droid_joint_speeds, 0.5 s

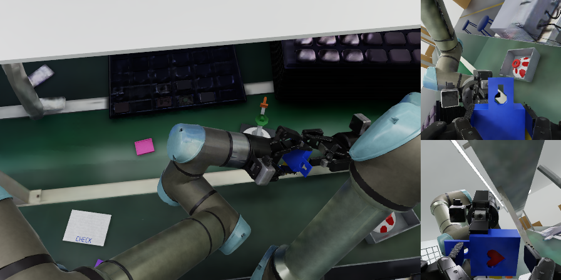R joints 43 -59 103 -23 -56 16, 382 -250 262, -12 95 30, 87 25 -43, 78. L joints 35 -78 122 -189 -120 -100, 361 -238 272, 1 -86 -50, -50 43 -75, 63. Camera 72 2 1024, 43 -5 -90, -11 -99 0

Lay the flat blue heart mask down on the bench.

[0.01, -0.01, 0.01, 0.00, 0.01, 0.00, 0.11, 0.00, 0.00, 0.00, 0.00, 0.00, 0.00, 0.40]
